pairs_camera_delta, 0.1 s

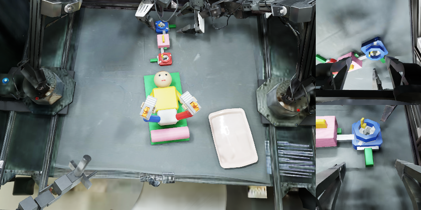R 93 -361 1017, -87 12 48, -2 -98 22, 70. L -2 -357 989, 41 48 78, 46 -84 27, 68. Camera 909, 1 -28 -96

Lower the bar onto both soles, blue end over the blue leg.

R: position x=+5 y=+2 z=-19 rotation rx=+6.5 ry=+4.3 rz=+3.4 grip=+1 | L: position x=-34 y=-2 z=-34 rotation rx=-0.2 ry=-0.9 rz=-1.8 grip=+1
